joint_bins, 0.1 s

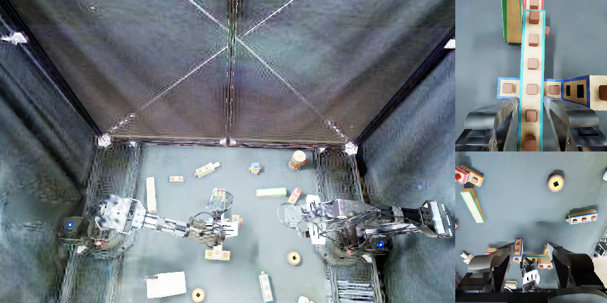R joints -1 -39 28 0 82 -1, -1 -253 265, 0 30 -95, -100 0 0, 46. L joints -6 22 5 27 64 -111, 34 25 60, 41 -6 -91, 1 -100 7, 31. Camera -220 6 1246, 44 0 -90, 3 -100 2

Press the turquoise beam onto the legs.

128 128 128 128 128 128 198 128 129 129 128 127 127 0
